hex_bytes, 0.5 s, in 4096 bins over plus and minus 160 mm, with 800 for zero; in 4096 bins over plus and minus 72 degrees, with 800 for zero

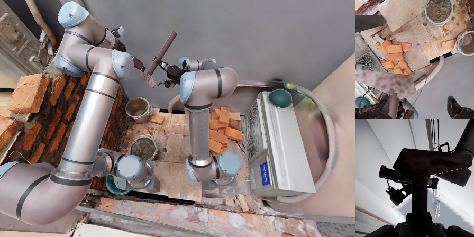R -103 524 589, -54 -81 -22, 61 -20 -76, 23. L -194 531 561, 37 89 27, -79 15 59, 88. Camera 1619, -2 88 48, 100 2 0

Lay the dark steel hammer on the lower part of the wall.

800800800800800800FFE76678B7D584F7E1863000
